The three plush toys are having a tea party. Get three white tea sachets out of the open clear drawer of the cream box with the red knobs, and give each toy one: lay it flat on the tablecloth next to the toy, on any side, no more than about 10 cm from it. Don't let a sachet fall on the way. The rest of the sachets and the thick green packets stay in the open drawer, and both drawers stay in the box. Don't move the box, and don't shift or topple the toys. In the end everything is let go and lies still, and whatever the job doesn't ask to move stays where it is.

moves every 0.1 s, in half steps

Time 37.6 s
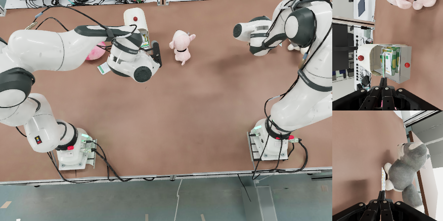C569 R666768466583550525554416489001e628638380 L463728427483560578514580442001e389621327

R502524506 L481494473494498504499
R502518506 L485492477494500504499
R500510504 L489492485
R496502500 L490494494
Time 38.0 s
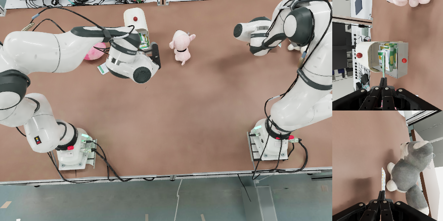C569 R667771467582552524555417489001e628640382 L462727423482561577513579440001e386620326

R496498498 L494500500
R496494496 L498504504
R498494496 L502506504
R500494496 L506504502
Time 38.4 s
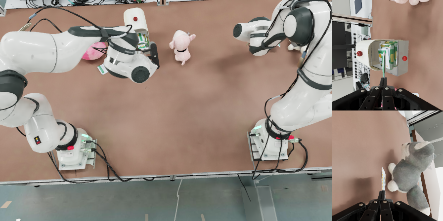C569 R667771467582552524555417489001e628640382 L460727423482562577513579440001e385620325

R502494496 L508504502
R502494496 L508504502
R502494496 L506504504
R502494496 L506504504
R500494496 L506504504
R500494496 L506504504
R500494496 L506504504
R500494496 L506504504
R500496496 L506504504
R500498494 L506504504
R500500494 L506502504
